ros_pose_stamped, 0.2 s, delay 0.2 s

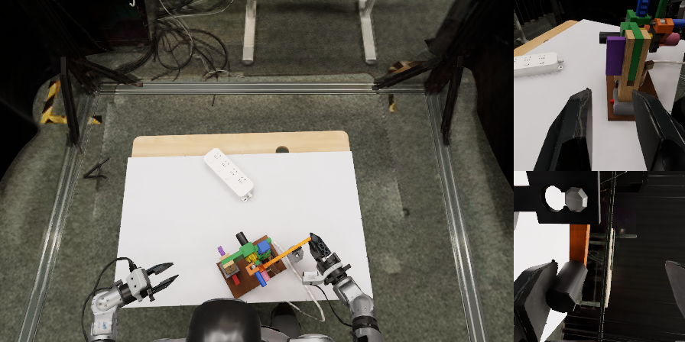R 273 -198 164, 86 49 -14, 12 7 99, 80. L 193 184 218, 47 -85 -25, -88 -48 0, 29. Camera 65 -42 1196, 38 0 -92, -3 -100 -1
right_pose: {position: {x: 0.2730, y: -0.1981, z: 0.1642}, orientation: {x: 0.378, y: 0.653, z: 0.567, w: 0.330}}
right_gripper: {position: 0.0798}
left_pose: {position: {x: 0.1931, y: 0.1842, z: 0.2180}, orientation: {x: 0.679, y: -0.402, z: 0.528, w: 0.314}}
left_gripper: {position: 0.0286}

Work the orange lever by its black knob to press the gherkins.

right_pose: {position: {x: 0.2732, y: -0.1991, z: 0.2345}, orientation: {x: 0.379, y: 0.643, z: 0.571, w: 0.342}}
left_pose: {position: {x: 0.1929, y: 0.1840, z: 0.2178}, orientation: {x: 0.679, y: -0.402, z: 0.528, w: 0.314}}
left_gripper: {position: 0.0284}
